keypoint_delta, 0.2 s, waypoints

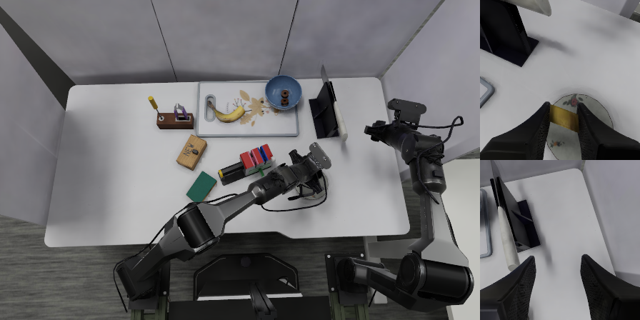R 407 762 331, 10 82 57, 98 0 -18, 45. L 237 886 252, 56 75 35, 53 0 -85, 26. Camera 998, 0 95 30, 100 0 0

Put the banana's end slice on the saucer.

R500500500496500501504500499 L509523474500499498508499492
